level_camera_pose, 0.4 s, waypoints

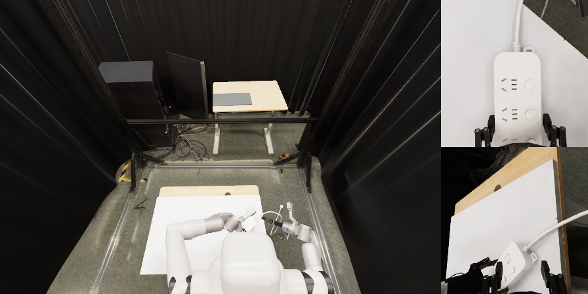R 277 1235 436, -64 57 52, 67 74 2, 57. L 125 1299 392, 32 94 16, 65 -10 -75, 70. Camera 1352, -2 75 66, 100 2 0
R569809359436557552567574502057 L531825348532594516565490425070

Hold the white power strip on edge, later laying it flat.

R569809359436556552567574502056 L531826348526594523565500424070
